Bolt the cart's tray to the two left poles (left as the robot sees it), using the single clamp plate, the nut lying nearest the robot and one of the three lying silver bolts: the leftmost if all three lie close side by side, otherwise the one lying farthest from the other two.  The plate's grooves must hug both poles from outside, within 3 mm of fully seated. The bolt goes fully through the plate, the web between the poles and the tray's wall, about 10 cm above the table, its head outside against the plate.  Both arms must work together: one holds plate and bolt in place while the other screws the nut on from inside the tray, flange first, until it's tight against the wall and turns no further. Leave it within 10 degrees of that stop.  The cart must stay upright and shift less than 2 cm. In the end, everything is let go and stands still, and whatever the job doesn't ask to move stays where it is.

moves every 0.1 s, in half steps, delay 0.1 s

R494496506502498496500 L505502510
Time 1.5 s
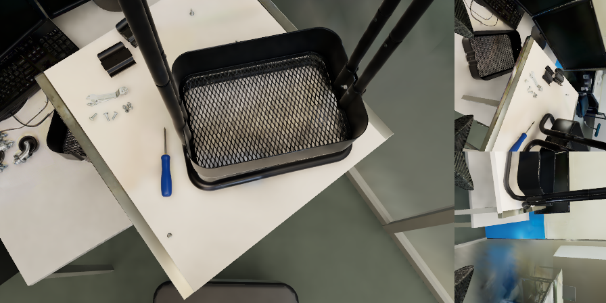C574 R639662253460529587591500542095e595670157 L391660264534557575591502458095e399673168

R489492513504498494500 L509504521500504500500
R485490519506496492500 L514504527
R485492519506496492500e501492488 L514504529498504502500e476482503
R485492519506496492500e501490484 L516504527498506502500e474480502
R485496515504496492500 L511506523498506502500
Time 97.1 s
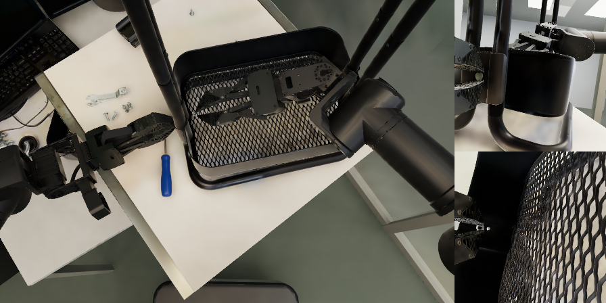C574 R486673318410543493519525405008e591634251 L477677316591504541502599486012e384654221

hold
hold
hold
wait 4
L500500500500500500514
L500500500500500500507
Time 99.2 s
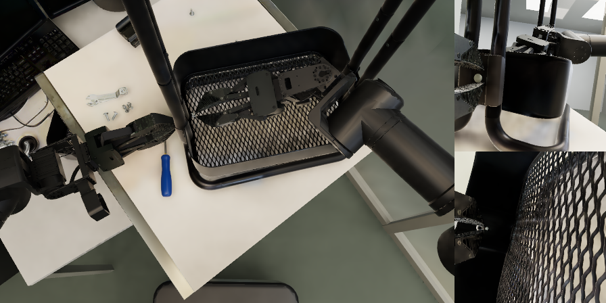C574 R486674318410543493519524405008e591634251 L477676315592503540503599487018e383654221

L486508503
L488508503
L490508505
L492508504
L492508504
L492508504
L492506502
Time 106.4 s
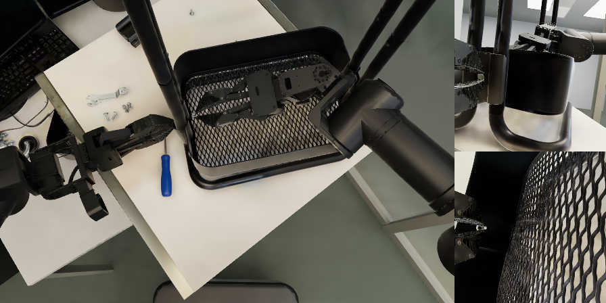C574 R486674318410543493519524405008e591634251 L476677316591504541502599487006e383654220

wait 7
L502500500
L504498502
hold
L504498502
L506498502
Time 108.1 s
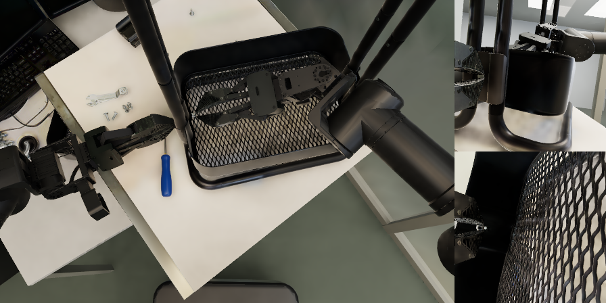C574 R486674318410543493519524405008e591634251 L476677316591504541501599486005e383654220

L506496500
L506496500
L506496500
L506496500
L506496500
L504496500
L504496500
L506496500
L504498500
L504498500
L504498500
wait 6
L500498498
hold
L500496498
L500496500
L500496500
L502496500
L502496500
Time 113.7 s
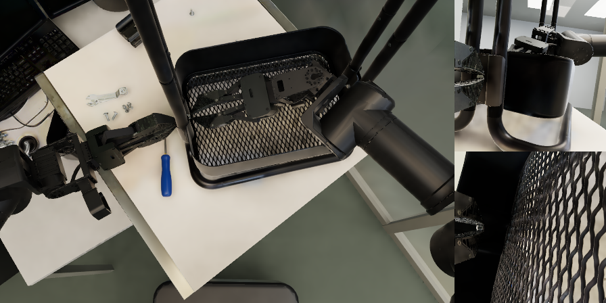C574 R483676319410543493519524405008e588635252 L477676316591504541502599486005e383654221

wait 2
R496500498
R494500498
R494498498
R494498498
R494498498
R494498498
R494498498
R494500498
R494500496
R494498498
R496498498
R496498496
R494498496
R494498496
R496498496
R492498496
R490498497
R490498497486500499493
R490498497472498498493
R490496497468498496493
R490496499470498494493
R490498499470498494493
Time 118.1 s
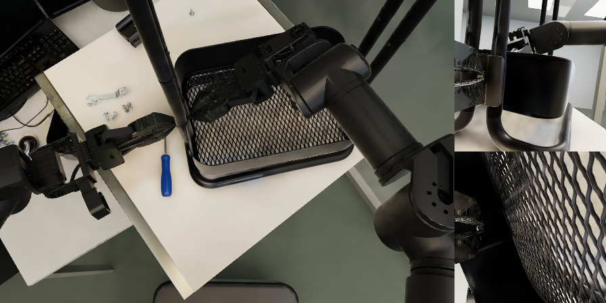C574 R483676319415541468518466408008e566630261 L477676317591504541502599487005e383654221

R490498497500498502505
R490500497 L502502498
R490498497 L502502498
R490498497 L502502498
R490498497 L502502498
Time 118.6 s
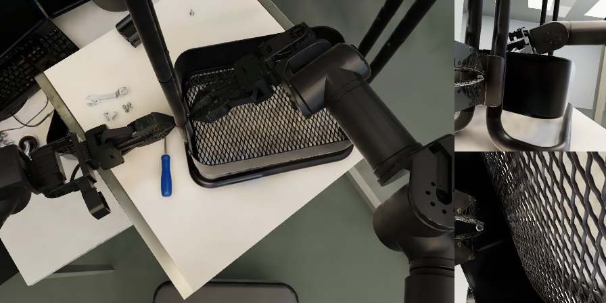C574 R483676319415541468518466408011e566630261 L477676317591504541502599487005e383654221

R490498497 L502502498
R490498497 L502502498
R490498497 L502502498
R490498497 L502502498
R490498497 L502502498
R490498497 L502502498
R490498497 L502502498
R490498497 L502502498
R490498497 L502502498
R490498497 L502504498
R490498497 L502504498
R490498497 L502502498
R494498498500500500509 L502502498
R496498498500500500509 L502502498
R498498498500500502508 L502504498
R500498500500500502506 L502504498
R502498500 L502502498
L504502498
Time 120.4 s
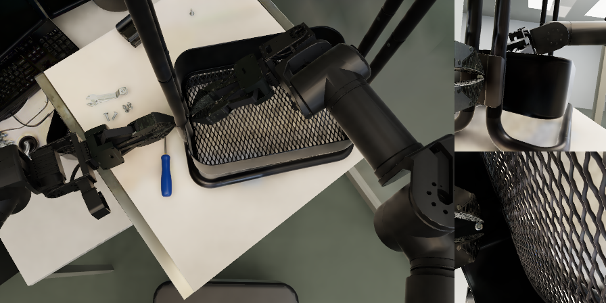C574 R483677318415541467518466408018e566630261 L477676317591504541502599487005e383654221

R504498502 L502502498
R504498504 L502502498
R506498504
R508498504
R508498504
R510498503e496490502
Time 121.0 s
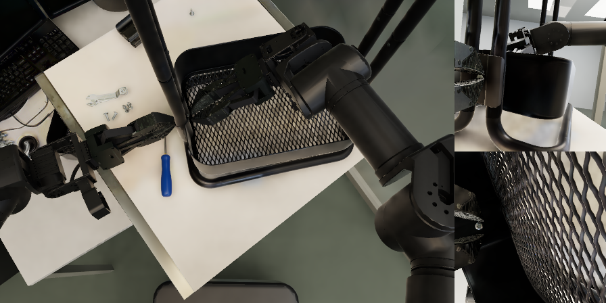C574 R483676318415541468519466408019e568630261 L477676317591504541502599487005e383654221

R508498504512500503500e526492496 L502504498
R510502505526500504500 L502506498
R510498501532500506500 L500504500
R510500499530500506500 L500504500
R508498498531500508493 L498504500
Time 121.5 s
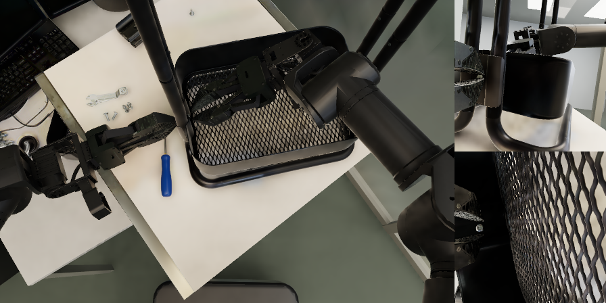C574 R484676319413544476520487403019e576630258 L477676317591503541502599487005e384654221

R506500500531502508493 L498504500
R508502498530502506494 L500504500
R508500498530500506500 L500504500
R508500500530500506500
R508502500530500506500
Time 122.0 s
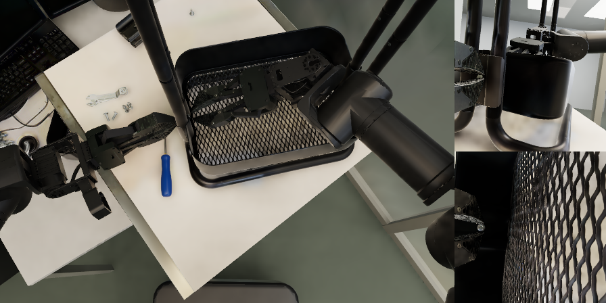C574 R483676319410543489520516403013e586632254 L477676317591503541502599487005e384654221

R508502500518500505500
R506504500
R504502502
R504500502
R504500502
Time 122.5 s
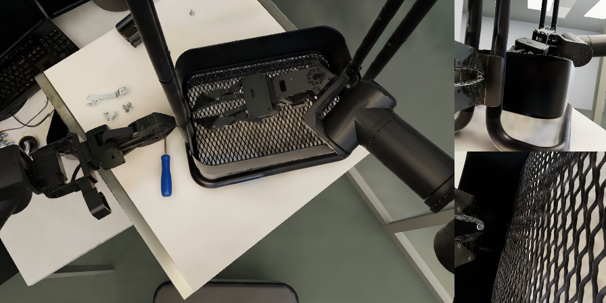C574 R484676318410542492519525405013e589633253 L477676317591504541502599487005e384654221

R504500504
R504500502
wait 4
R496500500
R492500500
R492500500
R492500500
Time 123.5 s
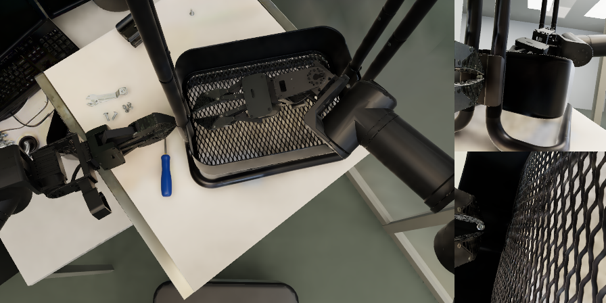C574 R483676318409542492520525405013e589633253 L477676317591504541502599487005e384654221

R492500500
R488500499
R488498499
R490498497500500500495
R490498495500498500495
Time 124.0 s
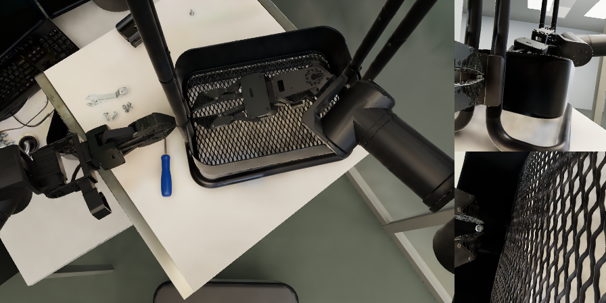C574 R483677319410542493518524405012e588633253 L477676317591504541502599487005e384654221

R492498494500498500492
R492498494498498500493
R492498494498498500494
R492496494500498502495
R492498494500498502495
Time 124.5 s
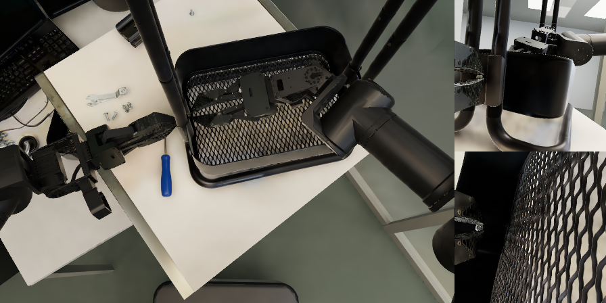C574 R483677319410543493519524405009e588633253 L477676317591504541502599487005e384654221

R492498494
R492498494
R492498494
R492496494
R492496494
R492498494
R492498494
R492498494
R492498494
R492498494
R492496494
R492496494
R492498494
R492498494
R492498494
R492498494486500499492
R492496496474498496492
R490496497470498494492
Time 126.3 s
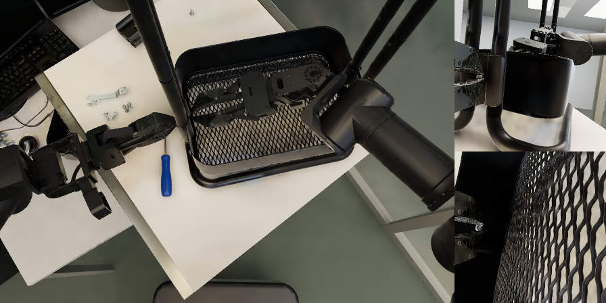C574 R483677319410543489519515403009e586633254 L477676317591504541502599487005e384654221

R490496497468498494492
R490496497468498494492
R490496499470498494492
R488496499470498494492
R488496499468500494492
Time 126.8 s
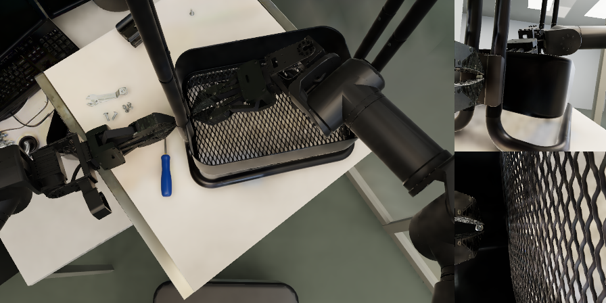C574 R483677319413544476519485403009e576630258 L477676317591504541502599487005e384654221

R488496499468500494492
R488496499470498496492
R488496499482498499492
R488496499
R490498497
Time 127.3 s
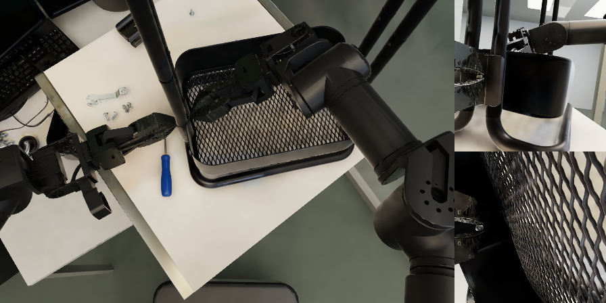C574 R483677319415541467519466408009e565629261 L477676317591504541502599487005e384654221

R490498497
R490498497
R490498497
R490498497
R490498497
R490498497
R490498497
R490498497
R490498497
R490498497
R490498497500500500514
R490498497500500500506
R490496499
R490498499
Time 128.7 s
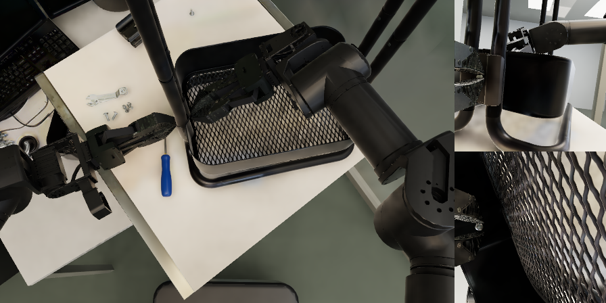C574 R483677319415541467519465408013e565629261 L477677317591504541502599487005e384654221

R490498499
R490498499
R490498499
R490498499
R490498499
R490498499
R490498499
R490498499
R490498499
R490498499
R490498499
R490498499
R490498499
R490498499
R490498499
R496498500500500502507
R502498502500500502507
R504500502500500502507
R506500502500500500505
R508500504
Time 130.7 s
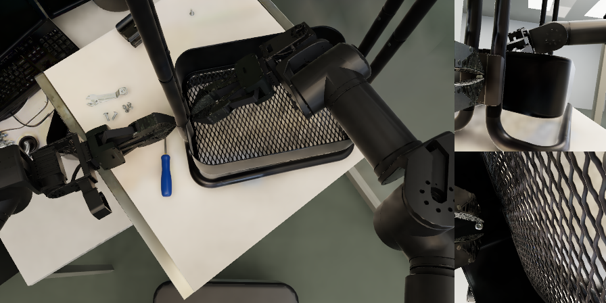C574 R483676318415541467519466408018e566629261 L477677317591504541502599487005e384654221

R512500505
R510500505514502503500
R506500504526502506500
R508500498530500506500
R508500498530500506500
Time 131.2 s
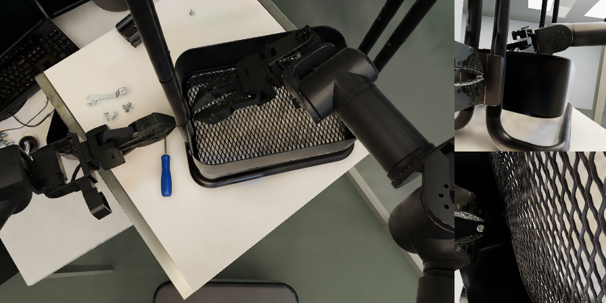C574 R484676319413543474520481404019e573630259 L477677317591504541502599487005e384654221

R508500498530500506493
R508502498530500506493
R508502498530500506494
R506502498530500506500
R506502498530500506500
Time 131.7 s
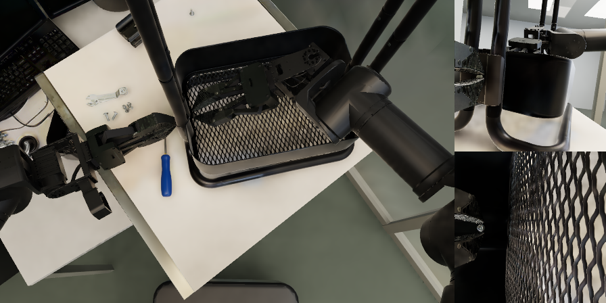C574 R484676319411543486520511403013e584632255 L477677317591504541502599487005e384654221

R506502498530500506500
R506504498516502503500
R506504498
R504504500
R504504502
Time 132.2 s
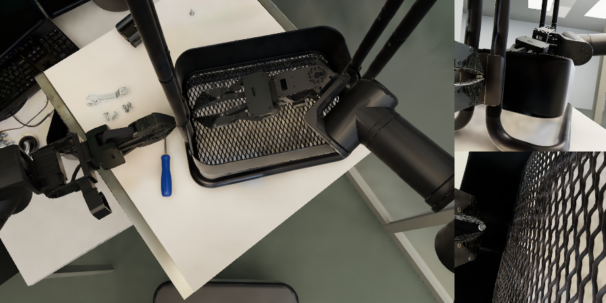C574 R484676319410542492519524405013e589633253 L477677317591504541502599487005e384654221

R504504502
R502502502
R502502500
hold
hold
hold
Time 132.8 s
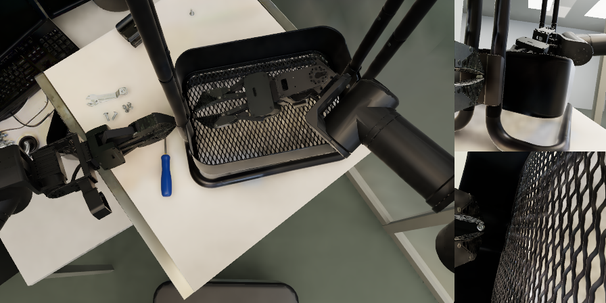C574 R485676319410542493519524405013e589633253 L477677317591504541502599487005e384654221

hold
R494500500
R490500501
R492500498
R492500498
R492500498
R490500497
R488498497
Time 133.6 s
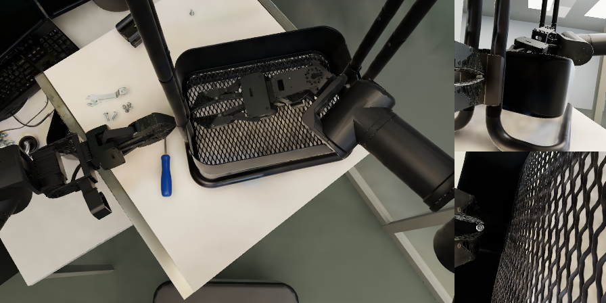C574 R483677319410542493518524405013e588633253 L477677317591504541502599487005e384654221

R490498495500498502495
R490498495502498502495
R492498494500498502492
R492496494500498502493
R492496492500498500494
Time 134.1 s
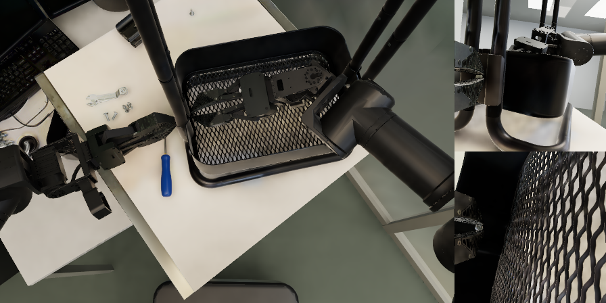C574 R483677319410543494518524405008e588633253 L477677317591504541502599487005e384654221

R492496492500498500495
R492496492500498502495
R492496494
R492496494
R492496494
R492498494
R492498494
R492496494
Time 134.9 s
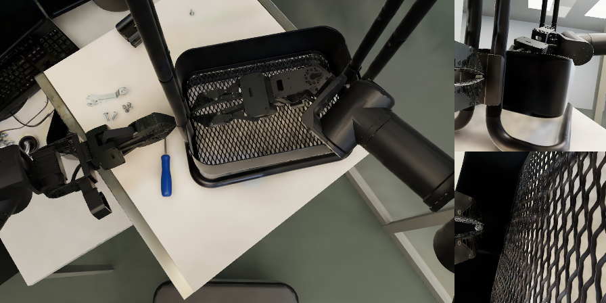C574 R483677319410543494518524405008e588633253 L477677317591504541502599487005e384654221

R492496494
R492496494
R492496494
R492496494
R492496494
R492498494
R492498494
R492496494
R492496494
R492496494
R492496494
R492496494
R492496494486498499493
R492496494474498496493
R492496494470496494493
R490496497470496494493
R490496497468498494493
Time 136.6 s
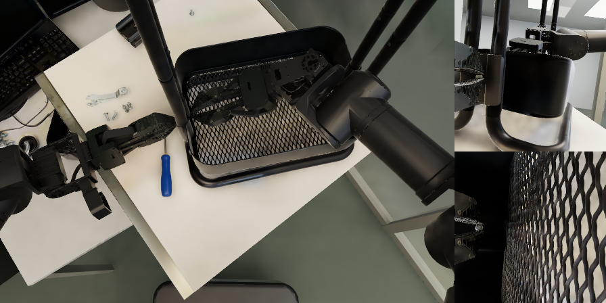C574 R483677319412544484519503402008e582631256 L477677317591504541502599487005e384654221

R490496497468498494493
R490496497470498496493
R490496499470498496493
R490496499468498494493
R488496499468500494493
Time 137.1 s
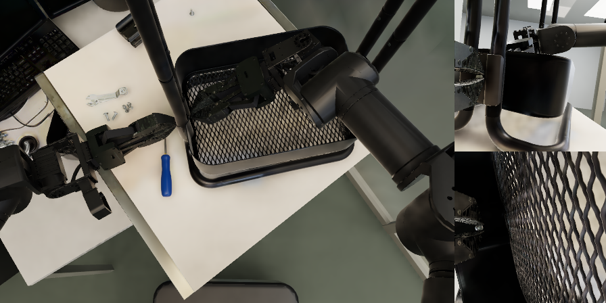C574 R483677319414542471519473405008e572630260 L477677317591504541502599487005e384654221

R488496499482500497493
R490496499
R490496499
R490496499
R490496499
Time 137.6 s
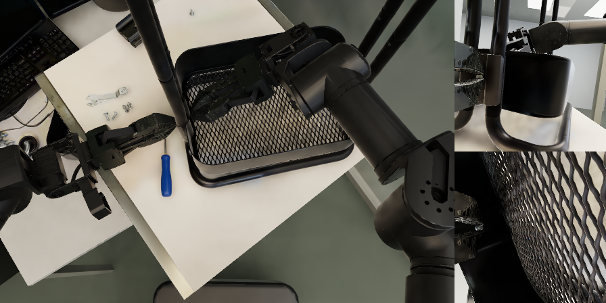C574 R483677319415541468518465408008e565629261 L477677317591504541502599487005e384654221

R492496498
R492496498
R490496499
R490496499
R492496498
R492498498
R490498499
R490496499
R492496498502500502514
R492496498502500502507
R490498499500498500505
R490496499
R490496499
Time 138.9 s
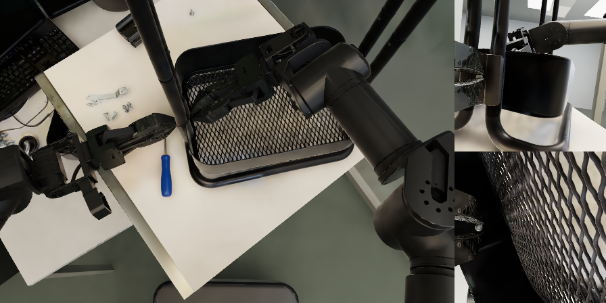C574 R483677319415541467518465408012e565629261 L477677317591504541502599487005e384654221

R490496499
R490496499
R490496499
R490496499
R490496499
R490496499
R490496499
R490496499
R490496499
R490496499
R490496499
R490496499
R490496499
R490496499
R496496500502500502508
R502496502502500502508
R502496502502500502507
R504496502500500502505
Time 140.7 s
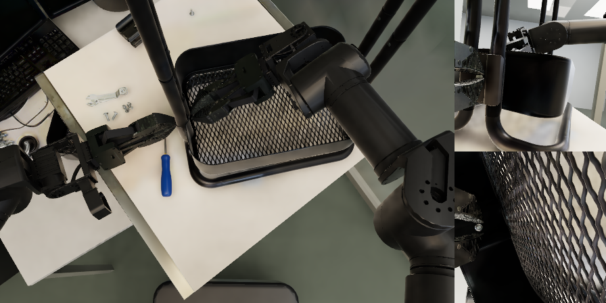C574 R483677318415541467519466408017e566629261 L477677317591504541502599487005e384654221

R508498504
R510498505
R508498504514502503500
R506498504526502506500
R510496499530500506500
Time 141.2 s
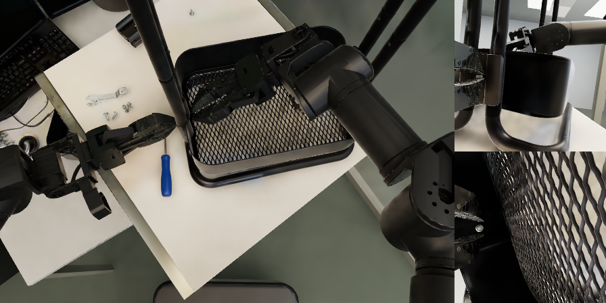C574 R483676319414542472519475405019e570629260 L477677317591504541502599487005e384654221

R510498499530500506500
R506498498533500508493
R506500500531500508493
R508502498530500506494e541500484
R506500500530500506500e539500484
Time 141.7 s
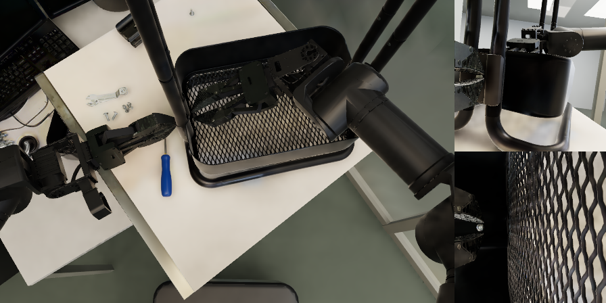C574 R484676319411543484520505402013e583631256 L477677317591504541502599487005e384654221

R508502498530500504500
R506500500532502506500
R506502498518500503500
R508504498
R504500502
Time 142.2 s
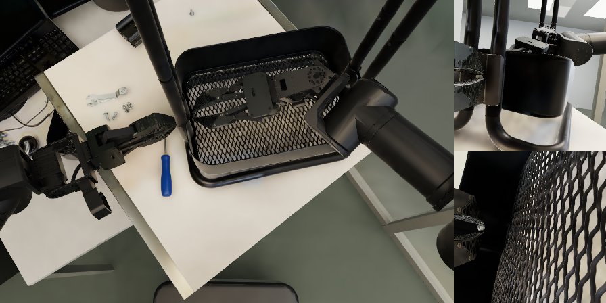C574 R484676318410542492520524405013e589632253 L477677317591504541502599487005e384654221

R504500504
R504500504
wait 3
R494500500
R490498501
R492498500
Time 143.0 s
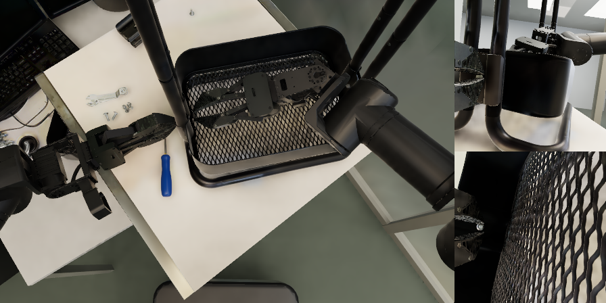C574 R484676318410542492520524405013e588632253 L477677317591504541502599487005e384654221

R492498500
R490500501
R488498499
R488498497
R488498495500500502495
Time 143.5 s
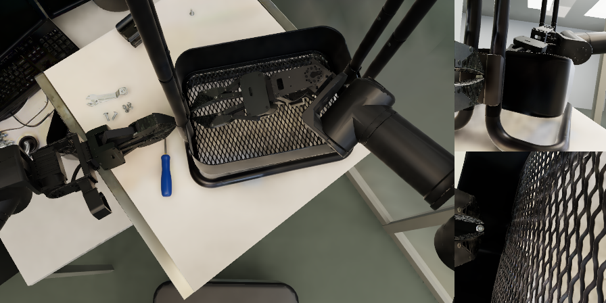C574 R483676319410543493519524405013e588632254 L477677317591504541502599487005e384654221

R490498495500500502495
R490498495500500502492
R490498493500498502494
R489498491500498502495
R490498493
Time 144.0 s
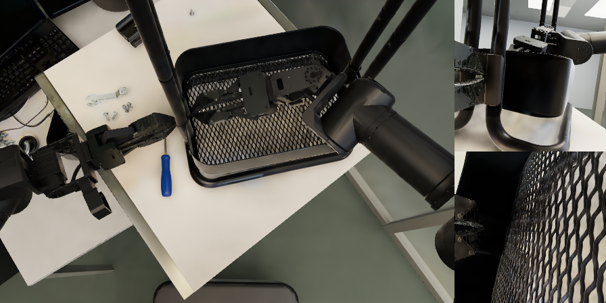C574 R483676320410543494518524405000e588631254 L477677317591504541502599487005e384654221

R489498491
R489498491
R490498493
R490498493
R489498491
R489498491
R490498493
R490498493
R489498491
R489498491
R490498493
R490498493
R489498491
R489498491
R490498493
R490498493
R494498492500498500514
R498500492500498500511
R502500494500498502510
R504500494
